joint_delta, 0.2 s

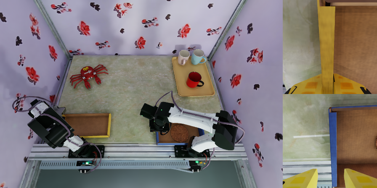R joints 63 81 58 -67 -1 65, 100 -100 95, -1 1 -100, -3 -100 -1, 31. L joints 50 85 47 -53 -1 48, 139 474 31, -3 0 -100, 2 -100 0, 8. Camera -174 2 949, 51 -1 -86, -1 -100 1

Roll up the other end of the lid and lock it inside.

R501491497487498486501 L513495499511508518492
